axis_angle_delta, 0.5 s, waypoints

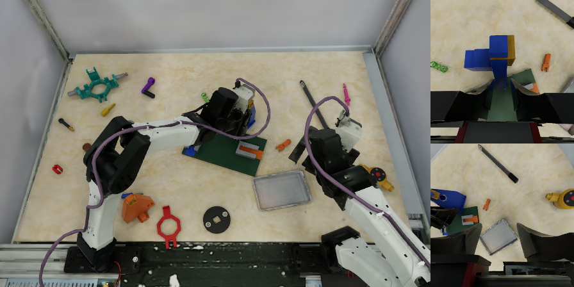R 247 -266 125, 73 -16 -66, -42 -87 -25, 86. L 397 -72 51, 57 -52 -63, -63 -77 7, 41. Camera -167 -35 953, 49 4 -87, 1 -100 -4

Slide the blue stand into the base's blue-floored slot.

right position: 0.0 0.0 0.0
left position: 0.2 -0.2 0.4; rotation: -0.70 -0.25 0.66 0.6
